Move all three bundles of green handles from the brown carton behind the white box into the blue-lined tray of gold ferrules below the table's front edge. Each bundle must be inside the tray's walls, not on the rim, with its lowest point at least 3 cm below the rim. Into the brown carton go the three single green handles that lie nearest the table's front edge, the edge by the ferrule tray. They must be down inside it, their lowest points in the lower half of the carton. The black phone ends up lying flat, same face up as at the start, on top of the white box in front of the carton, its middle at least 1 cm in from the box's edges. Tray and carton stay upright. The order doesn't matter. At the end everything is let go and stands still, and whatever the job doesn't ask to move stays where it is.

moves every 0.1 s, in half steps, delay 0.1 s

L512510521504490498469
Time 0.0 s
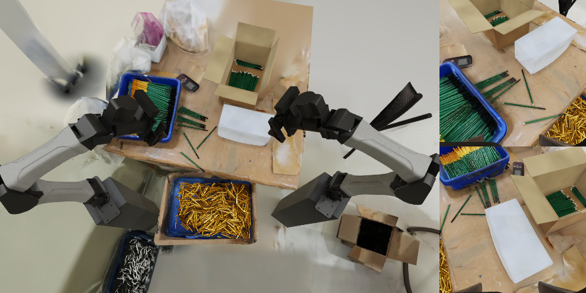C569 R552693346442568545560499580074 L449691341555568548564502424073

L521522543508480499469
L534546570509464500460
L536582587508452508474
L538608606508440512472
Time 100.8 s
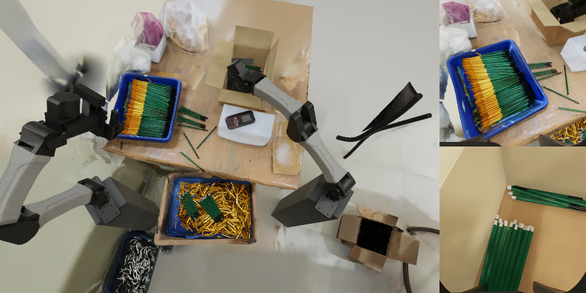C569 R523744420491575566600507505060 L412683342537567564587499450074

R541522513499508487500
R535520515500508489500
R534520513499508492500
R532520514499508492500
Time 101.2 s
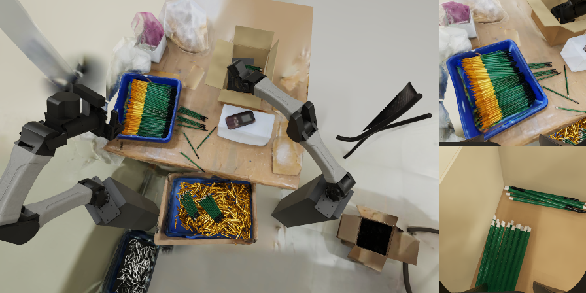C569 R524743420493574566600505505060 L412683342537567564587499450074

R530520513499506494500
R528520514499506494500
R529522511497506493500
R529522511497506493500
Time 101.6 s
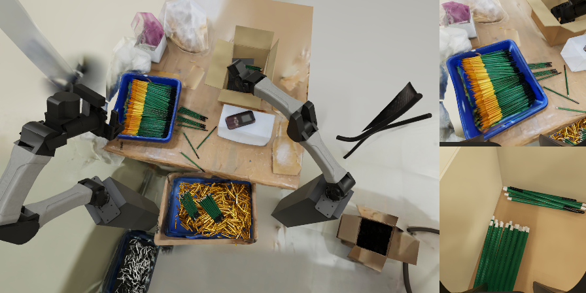C569 R525743420493574567600505505060 L412683342537567564587499450074

R528520514498506495500
R521520513498506496500
R518520512499506498500
R518520512499506498500
R519522509498506496500
R521524508498506496500
R521522508498506496500
R521524508497506497500
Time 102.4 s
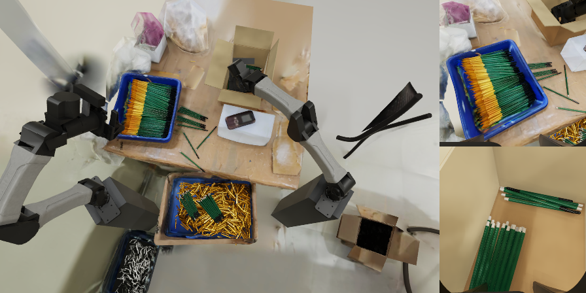C569 R526743421494574567600504504060 L412683342537567564587499450074

R521524508497506497500
R519522509497506497500
R519522509497506497500
R517520510498506496500
R524520509498510496500
R530520509500516496500
R536520508500520496500
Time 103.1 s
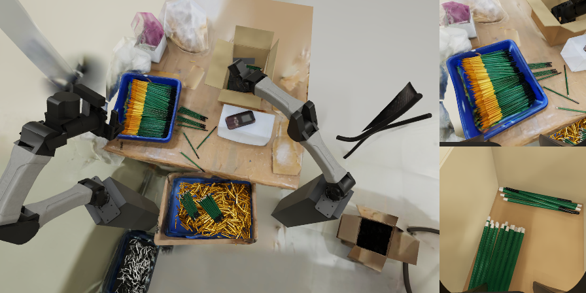C569 R526743421495574567600503504060 L412683342537567564587499450074

R542520505499524494500
R547520503499526494500
R549518502499528494500
R551518501499528492500
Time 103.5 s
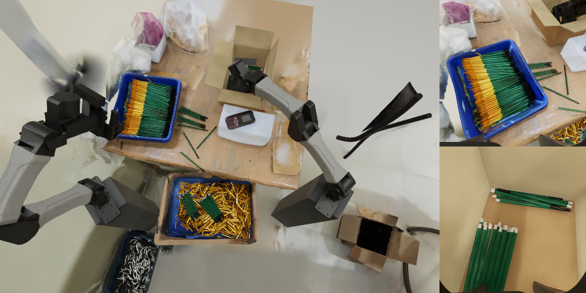C569 R529743421501574568600503496060 L412683342537567564587499450074

R549518502499528492500
R549516502499528492500
R547516503499526494500
R534518507498520496500
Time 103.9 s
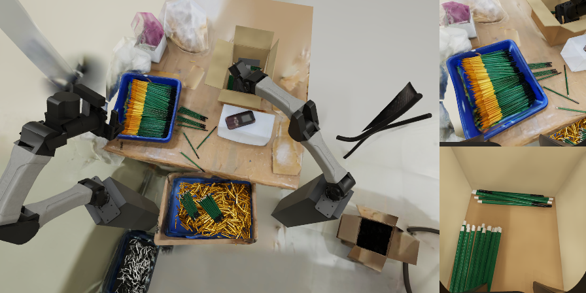C569 R534743420510573567599499486060 L412683342537567564587499450074

R527518506497516499500
R519518509498512501500
R489504514503508512500
R481500511504506514500
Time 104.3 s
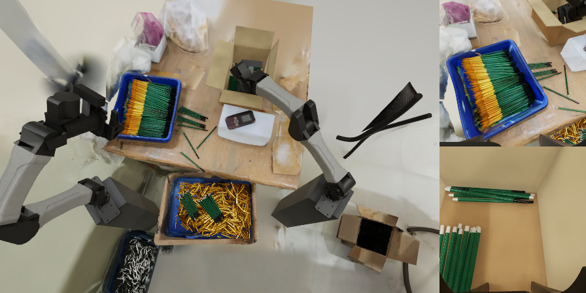C569 R540745419519574564598491482056 L412683342537567564587499450074

R482500513505506515500
R482500513505506515500
R481502511504506514500
R483500510504506514500
R482500513505506515500
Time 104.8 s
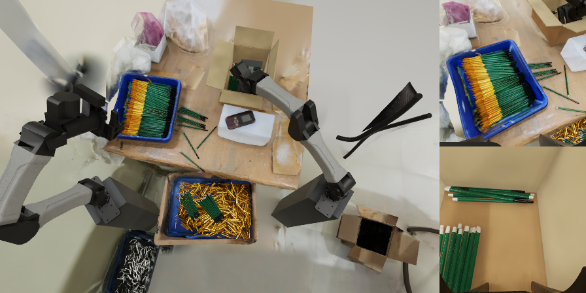C569 R540745419519574564598490482056 L412683342537567564587499450074

R483500512504504514500
R483500510503504512500
R483500505502502510500
R486500502501500508500
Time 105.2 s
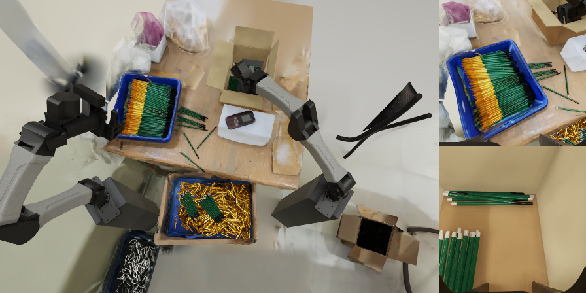C569 R540745420519574565597494479057 L412683342537567564587499450074

R486500498501498506500
R487500495
R488500492
R488500492
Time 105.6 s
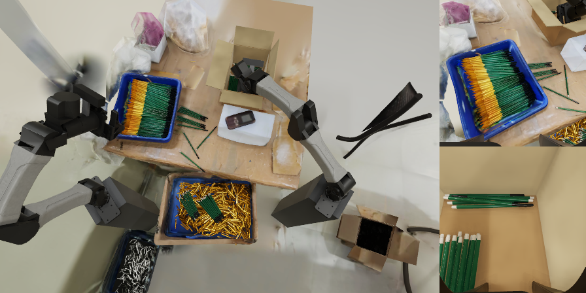C569 R539746421519573565597495478057 L412683342537567564587499450074

R488500492
R488500492
R488500492
R488498492
R488498492
R487482495501498506460
R484466498503498507460
R485450500506496508460
R478432499509494511478
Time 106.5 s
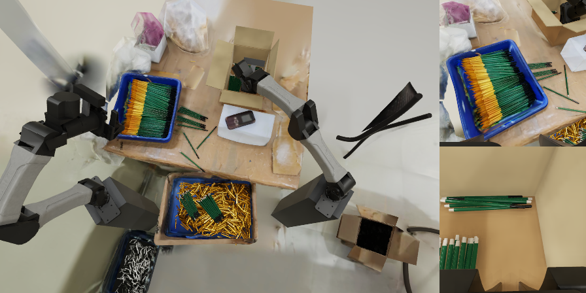C569 R541746422519573565597496476001 L412683342537567564587499450074

R473424499509494511500
R470412500512494512500
R459408505515492519500
R447404508516492526500
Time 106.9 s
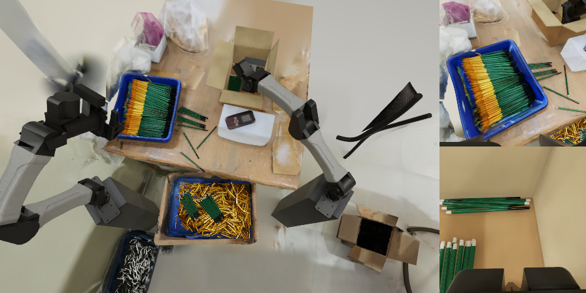C569 R541745423519573566597497475000 L412683342537567564587499450074

R434408503513488534500
R421408496509484540500
R406408489504482549500
R401412479499478551500
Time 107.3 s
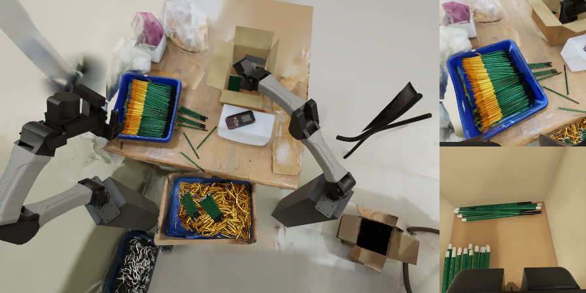C569 R535745425509573567597510477000 L412683342537567564587499450074

R393412475496476554500
R391414472494476555500
R397422465490476552500
R398428462490476551500
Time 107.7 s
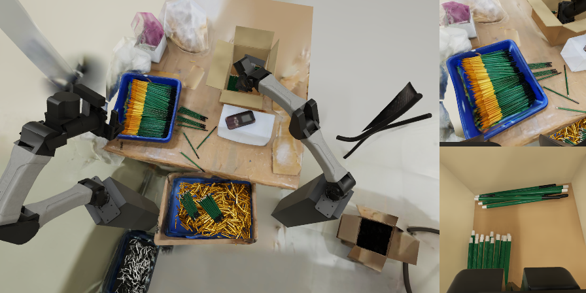C569 R528746423494578563595524480000 L412683342537567564587499450074

R395436455487476550500
R392446450486476548500
R390454444486476543500
R392464439485474540500
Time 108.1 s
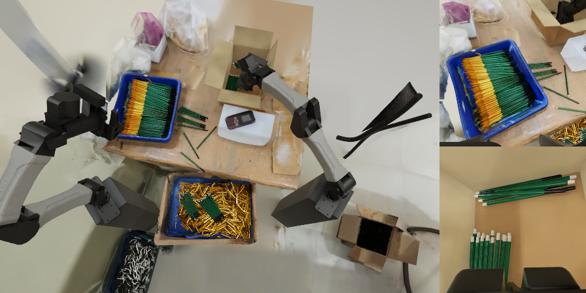C569 R525746423482580557591536478000 L412683342537567564587499450074

R401464441488476532500
R405462444493476527500
R408462445495476524500
R408462445495476524500
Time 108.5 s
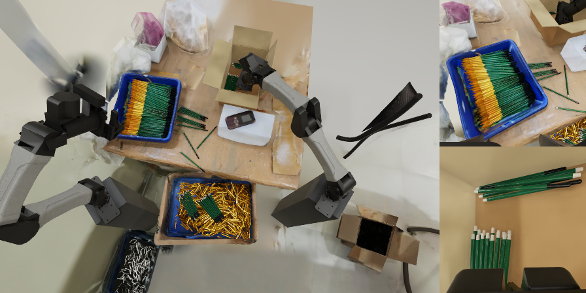C569 R524746423478581554589539477000 L412683342537567564587499450074

R408462445495476522500
R408462445495476522500
R415462446496478519500
R424462448497480519500
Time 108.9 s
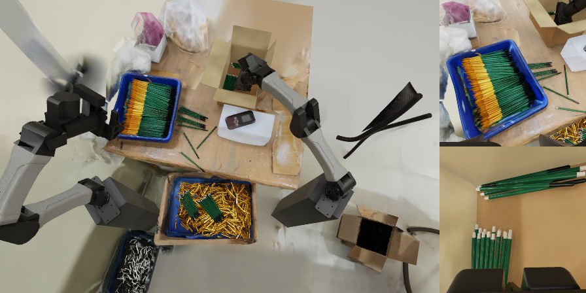C569 R522746422475581553588541479000 L412683342537567564587499450074

R437464456498482516500
R460468470499488512500
R490470487498494505500
R510472507
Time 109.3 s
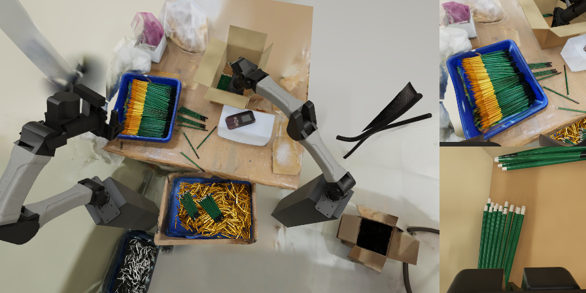C569 R510745414464581547587547486000 L412683342537567564587499450074

R517470519504504500500
R523470527508506499500
R523472527510508498500
R523474527510508498500
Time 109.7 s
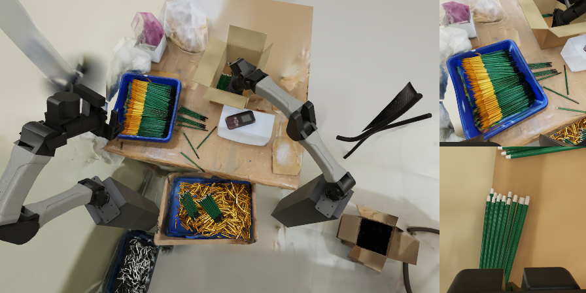C569 R509745412462581545587548486000 L412683342537567564587499450074

R519476522508506499500
R517482519507506497500
R517498514505504496500
R516514511500504496500
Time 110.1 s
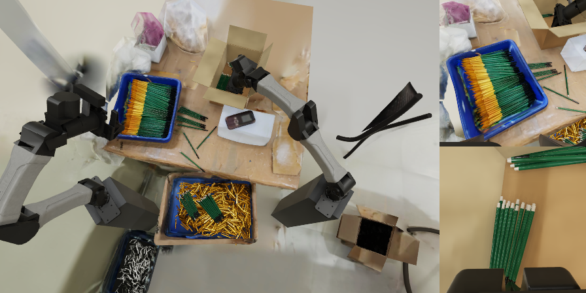C569 R510739415462578549585550487000 L412683342537567564587499450074

R512522501498502495500
R507520497496500495500
R504520494
R501518493
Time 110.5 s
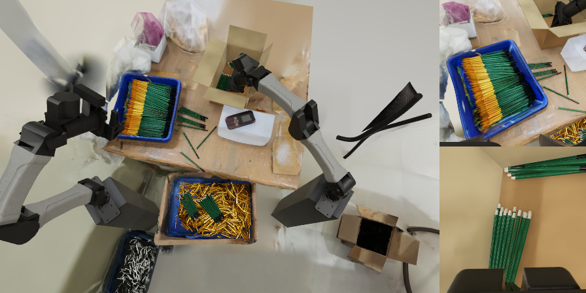C569 R511740416464579550586549486000 L412683342537567564587499450074

R498514496
R498514496
R498514496
R498514496
R499514498
R499514498
R499512498
R499512498
R497510499
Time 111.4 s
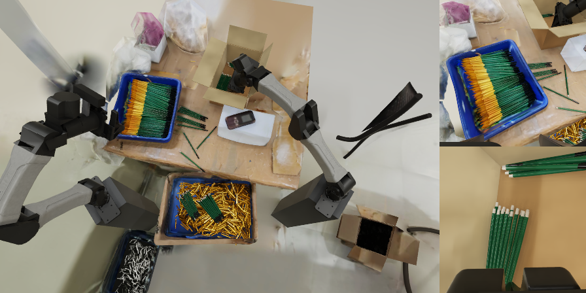C569 R512741415464579549586548486000 L412683342537567564587499450074

R498506501
hold
R498496501
R497490503
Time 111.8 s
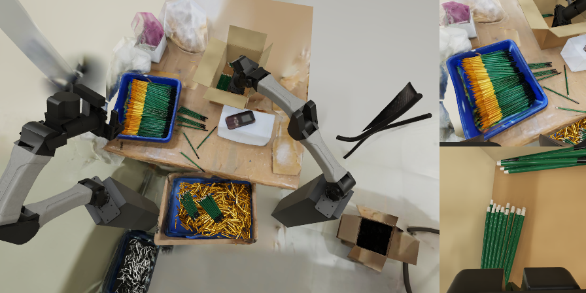C569 R512743415465580548587547485000 L412683342537567564587499450074

R498488501
R496488502
R506492508506500495500
R513492514511502491500
R522494519515502485516
R528498523516502482516
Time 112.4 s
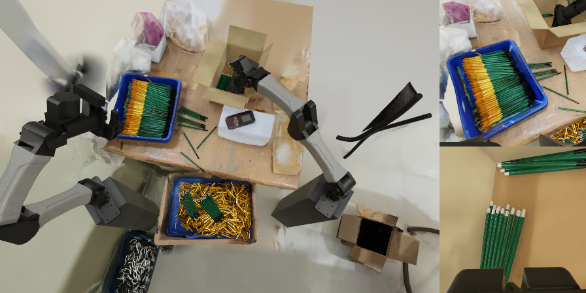C569 R513743416467579551588545487002 L412683342537567564587499450074

R534498522515502480530
R536498521514502478513
R540500522514504476524
R543498523515504476513
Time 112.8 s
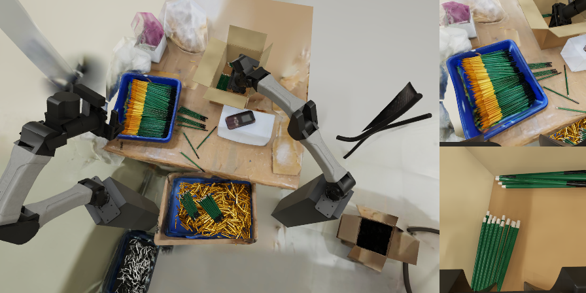C569 R516743419474578556592538490041 L412683342537567564587499450074

R545498522513506475515
R547498521513506475506
R547496523513506475505
R554496524514506472500
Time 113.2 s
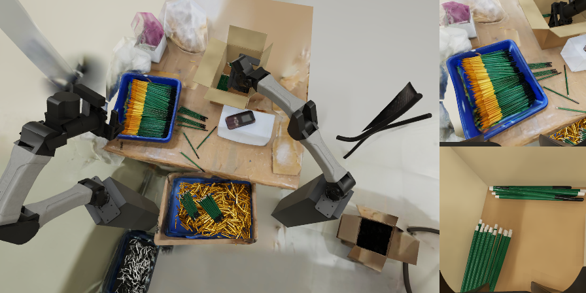C569 R520743421481577561595530491055 L412683342537567564587499450074

R561494528513506470500
R565496528512508468500
R569494528512508468500
R570494530514508468500
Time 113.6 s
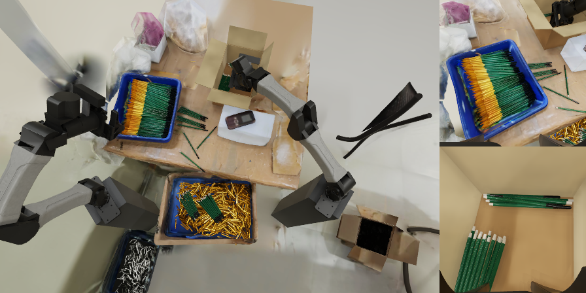C569 R524743423489575565597521492055 L412683342537567564587499450074

R573494531512508468500
R578494529511510466500
R583494529511510465500
R587494527509512465500
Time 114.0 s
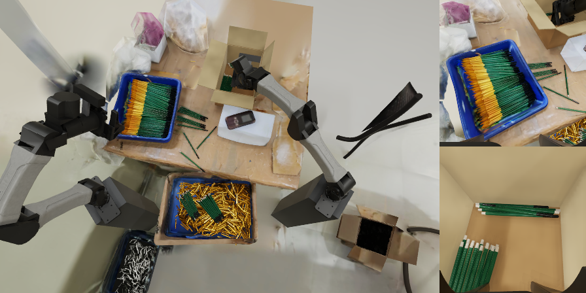C569 R529742426498572569599511492055 L412683342537567564587499450074

R576494523507510471500
R563496518504510479500
R554498513501508482500
R549498511501508487500
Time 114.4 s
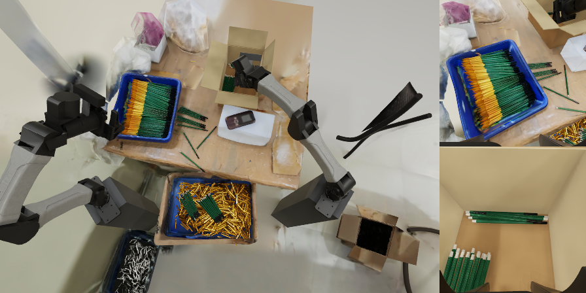C569 R533741427503570571600504491055 L412683342537567564587499450074

R544498511501508487500
R544500511500508489500
R538498512500506491500
R526498508500504496500
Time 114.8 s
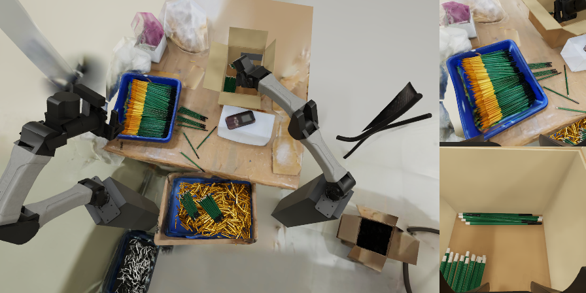C569 R537742429508570571599500489055 L412683342537567564587499450074

R514498502
R506496499
R504496498
R504496498
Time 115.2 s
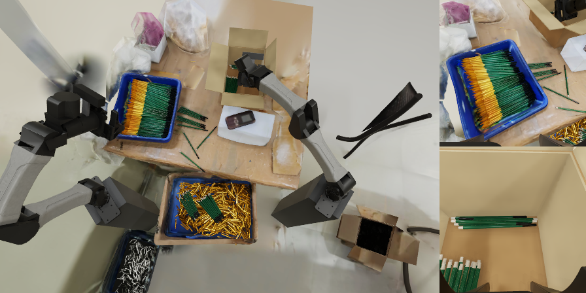C569 R538742429510570571599498489054 L412683342537567564587499450074

R502496499
R498494501
R498494501
R498494501
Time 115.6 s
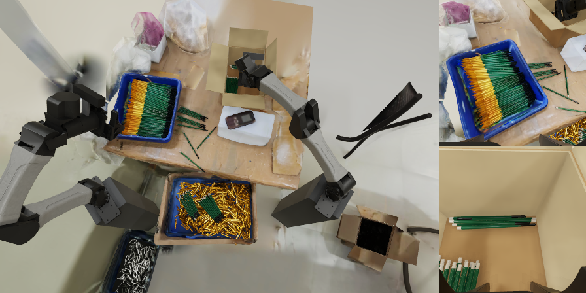C569 R539742429510570571599498488054 L412683342537567564587499450074

R497494499
R498494501
R497494499
R496474502504500505460
R494452505507500506460
R487432506510500509460
R469416503515496513481
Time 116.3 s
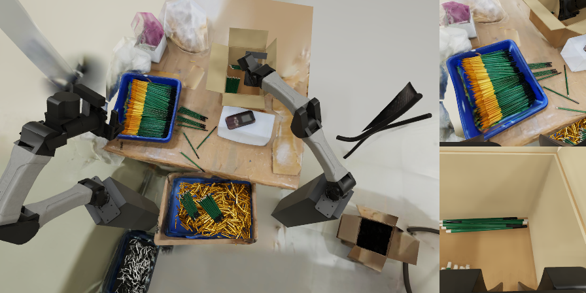C569 R543742430513571569599496485000 L412683342537567564587499450074

R457412502517494514500
R457412502517494514500
R460436498514494511500
R459460496510494509500
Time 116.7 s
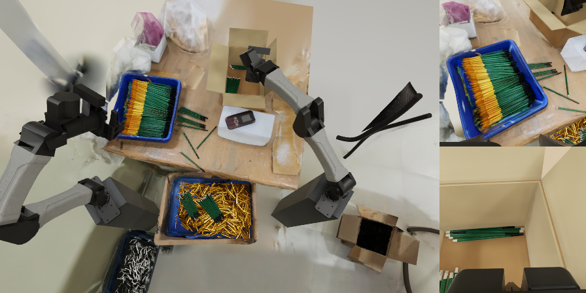C569 R543734431511568572599499485000 L412683342537567564587499450074

R460474494508494508500
R460476494508494508500
R460476494508494508500
R460478494506494508500
